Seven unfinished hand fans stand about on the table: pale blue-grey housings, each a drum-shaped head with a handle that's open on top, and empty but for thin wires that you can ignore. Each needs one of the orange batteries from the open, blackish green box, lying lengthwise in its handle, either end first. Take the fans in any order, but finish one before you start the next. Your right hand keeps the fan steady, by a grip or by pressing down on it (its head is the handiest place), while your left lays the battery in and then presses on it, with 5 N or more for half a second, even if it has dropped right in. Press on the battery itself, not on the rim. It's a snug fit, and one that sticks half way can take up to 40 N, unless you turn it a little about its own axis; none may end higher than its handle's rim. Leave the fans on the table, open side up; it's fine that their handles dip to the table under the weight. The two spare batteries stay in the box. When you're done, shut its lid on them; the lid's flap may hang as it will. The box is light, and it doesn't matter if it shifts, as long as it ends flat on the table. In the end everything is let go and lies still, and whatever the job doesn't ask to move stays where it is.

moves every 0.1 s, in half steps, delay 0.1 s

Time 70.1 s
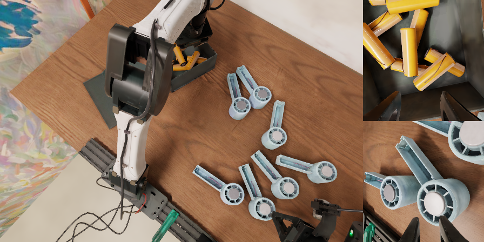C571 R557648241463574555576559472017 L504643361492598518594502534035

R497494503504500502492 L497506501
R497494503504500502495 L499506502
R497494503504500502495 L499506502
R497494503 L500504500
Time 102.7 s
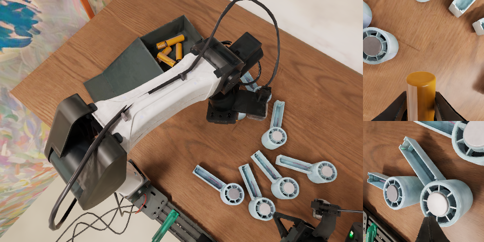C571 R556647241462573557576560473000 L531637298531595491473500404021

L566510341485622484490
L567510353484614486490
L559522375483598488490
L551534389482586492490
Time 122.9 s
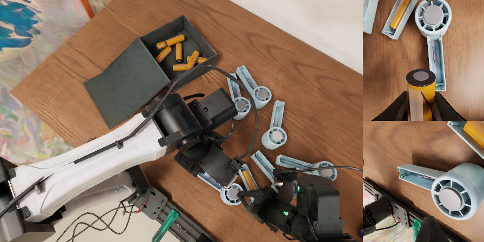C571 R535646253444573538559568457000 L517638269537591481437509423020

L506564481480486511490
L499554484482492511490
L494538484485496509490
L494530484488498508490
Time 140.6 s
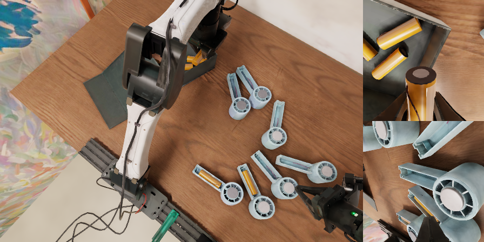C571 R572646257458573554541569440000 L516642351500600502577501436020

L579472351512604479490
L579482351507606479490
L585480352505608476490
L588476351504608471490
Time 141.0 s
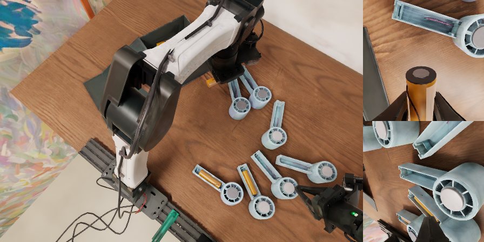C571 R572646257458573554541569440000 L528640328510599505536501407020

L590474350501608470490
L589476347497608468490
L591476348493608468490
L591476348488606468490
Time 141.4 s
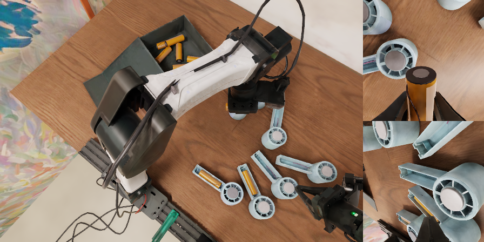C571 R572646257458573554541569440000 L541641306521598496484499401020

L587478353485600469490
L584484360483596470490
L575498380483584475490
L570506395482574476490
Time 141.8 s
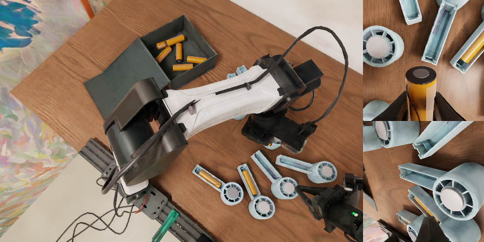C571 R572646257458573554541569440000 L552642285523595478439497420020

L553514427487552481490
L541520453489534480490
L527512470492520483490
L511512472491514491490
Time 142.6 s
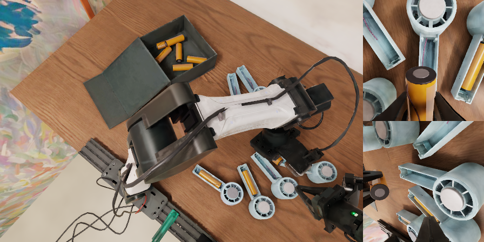C571 R572646257458573554541569440000 L559649277523592469422499438020

L507494475492508494490
L507494475492508494490
L507494475491508496490
L507492475491508496490
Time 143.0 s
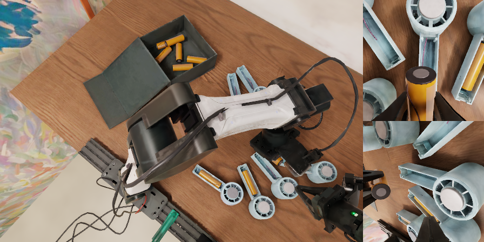C571 R572646257458573554541569440000 L559649277523592469422499438020

L509490476492508494490
L509490476492508494490
L507490475492508494490
L509490476492508494490
L507490475491508496490
L507490475492508494490
L509490476492508494490
L507490475491508496490
L507490475492508494490
L509490476492508494490
L507490475492508494490
R502512501 L511498466489508495490
R502524501 L515504456487510494490
R501542498 L517514448485510493490
R498556495 L515524443483510494490
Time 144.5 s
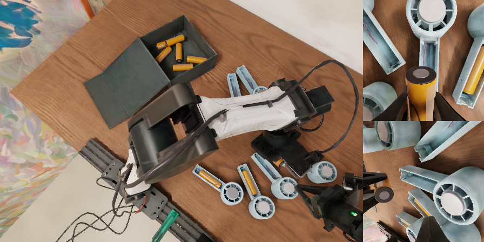C571 R572647258459572556542570442000 L560650275524592469421500439020

R496558494492500503500 L510528450484508497490
R495552491491500505500 L508528458484506497490
R500544485487504500500 L507524466486506496490
R503544479480506500500 L505520469488506497490
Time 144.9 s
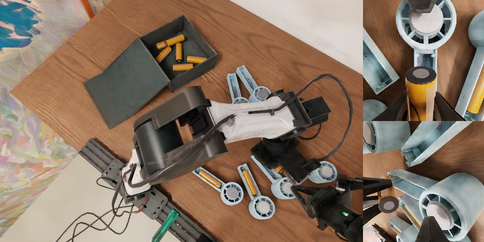C571 R572653258459572556542570442000 L561656272525591466420500441020

R506544477479506497500 L504516471487506499490
R505548474477506496500 L504512471490506498490
R504546473478506499500 L504506471490506498490
R504548471477506498500 L504504473490506498490
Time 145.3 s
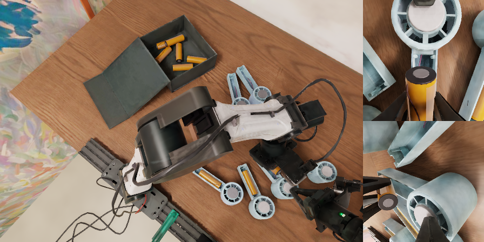C571 R573656256460574555542567440000 L561659271525590465420499441020

R504548471477506498500 L504504473490506498490
R504548471477506498500 L504502471490506498490
R504548471477506498500 L504502473490506498514
R504548471477506498500 L504502473490506498511
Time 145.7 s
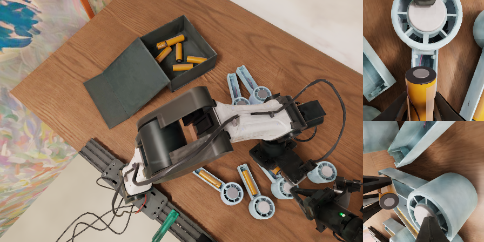C571 R573656256460574555542568440000 L561659271525590465420500441022

R504546471477506496500 L507480475491506496507
R504546471477506496500 L513454475493506492500
R506546472477506496500 L517446477493506490500
R504548471477506496500 L524438480493504486500
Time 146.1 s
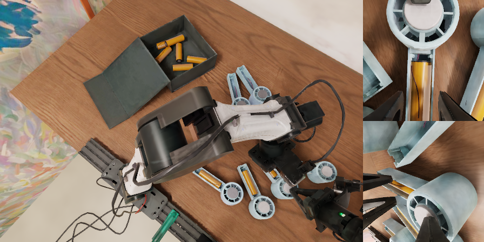C571 R573656256460574555542568440000 L561659271524590465420498441031

R504548471477506496500 L526442481494504484492
R505548469477506496500 L524448482494504484492
R505548469477506496500 L518470480494506489484
R505548469477506496500 L513490477493506492485
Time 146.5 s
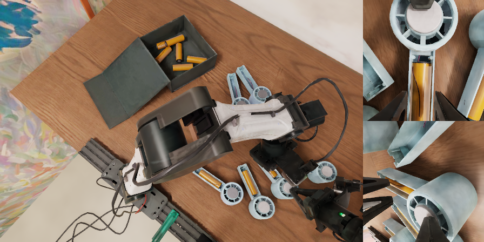C571 R573656256460574555542568440000 L561658271524590464420498441021

R505548469477506496500 L509502476492506494489
R505550469476506495500 L506514477492506494492
R505550469476506495500 L501520474490506498500
R505550469476506495500 L499522473491506500500
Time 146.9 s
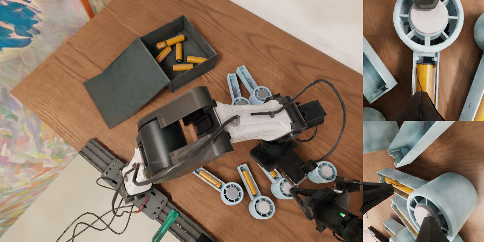C571 R573656256460574555542568440000 L562659271526590465420500441000

R506550468476506495500 L497520477492506503500
R506550468476506495500 L493520477494504504500
R506552468476506495500 L485530480496504509500
R506552468476506495500 L476542485498504514500
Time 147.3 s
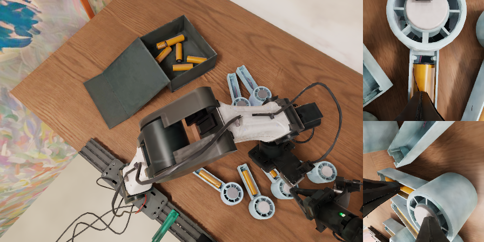C571 R573656256460574555542568440000 L561662271525590465420499441000

R506552468476506495500 L466554487500504520500
R506552468476506495500 L457568489502504525500
R507552466474506495500 L450576490505504528500
R507554466474508495500 L442584491505504533500
R508556464474508495500 L445576490504504530500
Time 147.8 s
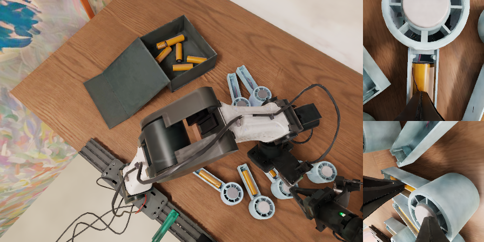C571 R572655257459573555542568441000 L561663271524591466420499440000

R511558461472508494500 L448576489504504530500
R512560459470510493500 L449574488502504529500
R512560459470510493500 L448576489502504529500
R508544473477506496500 L464552488499504522500
R505526485486504498500 L481530489495504511500
R502512495493502501500 L494510489492506503500
R501498503499502502500 L505492489489506495500
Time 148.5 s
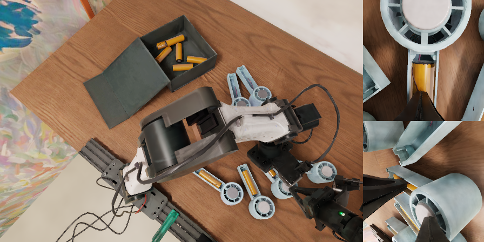C571 R572655257459572555542569441000 L561663272524591466420499440000

L505494489491506496500
L506494487491506496500
L504496486492506498500
L504496486492506498500
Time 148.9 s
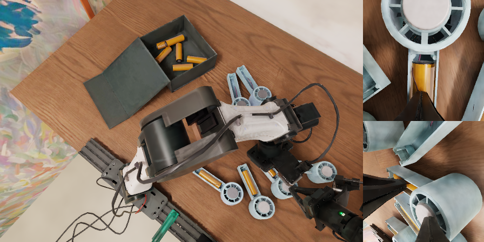C571 R572655257459572555542569441000 L561663272525590465420499440000

L506496487493506497500
L506496487493506497500
L504496486492506498500
L504496486492506498500
L506496487493506497500
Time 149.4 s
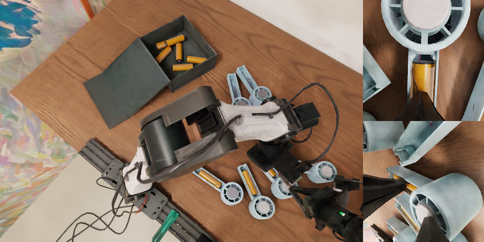C571 R572655257459572555542569441000 L561663272525590465420499441000

L507496485493506497500
L504496486492506498500
L504496486492506498500
L506496487492506498500
R513476501503500499500 L507472499494504495500
R523452502508502497500 L510448511495500491500
R550426510511500496500 L508410526496498489500
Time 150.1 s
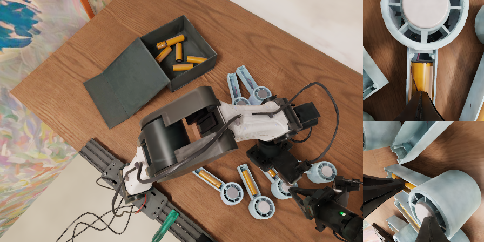C571 R572655256458574553540567438000 L560662272523590464420497440000

R573400522517496492500 L510374531499498484500
R598402549522486490500 L493352554505490480506
R609424565523480493500 L475344574509482480506
R599458567520476494500 L446384599510468487508
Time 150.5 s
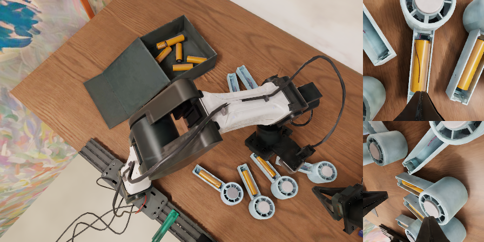C571 R584644258459576551538565434000 L555650279523591465425493435001

R584474562520474494500 L429426613514458493507
R557492553520476496500 L416460618513454501506
R541506545519480498500 L406478613510450507500
R522506530516486499500 L409484617510450507506
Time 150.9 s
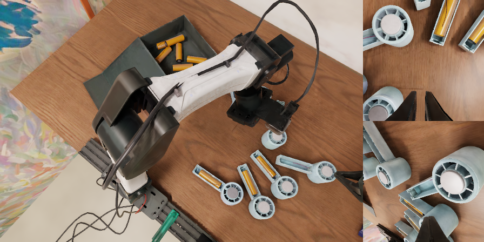C571 R598645266455576547544565438000 L543640299531592478443499418008

R512500521516490499500 L414482621511448505505
R508486517518494499500 L416478622511448505507
R506482516518496499500 L418474623511448505505
R506480516515498500500 L421472629511448505506
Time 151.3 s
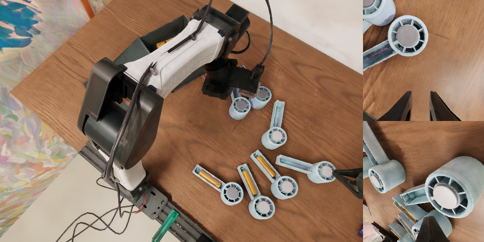C571 R599648267453576545546565440000 L527640320530595491472500404016

R506480516515498500500 L424478632509448509500
R507480514515498500500 L422486632507448510506
R507480514515498500500 L422486632507448510505
R506480516515498500500 L419482634507446510506
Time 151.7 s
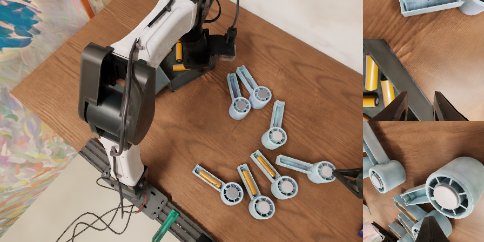C571 R599648267453576545546565440000 L512639342525597504501504400024

R507480514515498500500 L419478634505444509500
R507480514515498500500 L424482628505446509505
R506480516515498500500 L429488622505450509500
R506480516515498500500 L442502603504458506500
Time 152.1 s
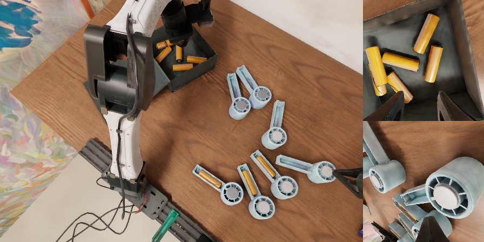C571 R599648267453576545547565440000 L498638364517598511531506405031

R506480516515498500500 L454514591504464506500
R507480514515498500500 L474526561503476503500
R507480514515498500500 L491534540504486502500
R505482513513498501500 L502524521503494499500
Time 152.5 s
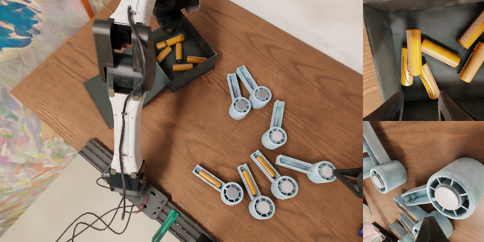C571 R599648267453575546546566441000 L490643377510599514547508412031

R503484512511498501500 L506518511
R506484511512498499500 L504518502
R506484511512498499500 L504516500
R506484511512498499500 L504512500
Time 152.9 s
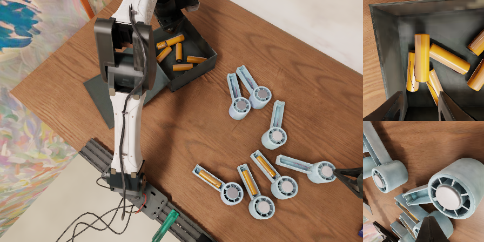C571 R599648268452575547546566441000 L490644379510598516548509413031

R506484511511498501500 L504510500
R506484511511498501500 L504508500
R506484511511500501500 L504506500
R504484511511500501500 L504508500
R504484511509500500500 L504508500
R504486511509500500500 L504508500
R504486511509500500500 L504506500
R504486511509500500500 L504508500
R504486511509500500500 L504506500
R505486509509500500500 L504506500
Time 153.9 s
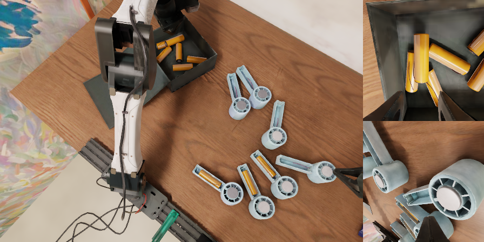C571 R599648268452574547547567442000 L490645379510598515549509413031

R503486508508500502500 L504504500
R502488505506500501500 L504504500
R502490505 L504504500
R505490504 L504506500
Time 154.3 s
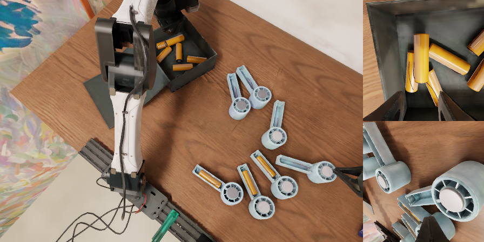C571 R599647268452573548546568443000 L490645379510598515549509413031

R505490504 L504504500
R503490503 L504504500
R503490503 L504502500
R503490503 L504502500
R503490503 L504502500
R503490503 L504502500
R503490503 L504502500
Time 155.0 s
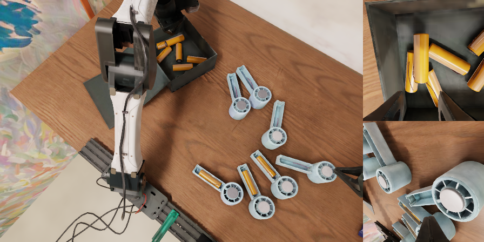C571 R599647268452573549546568443000 L490645379510598515549509413031

R503492503 L504502500
R503492503 L504502500
R501494503
R501496503
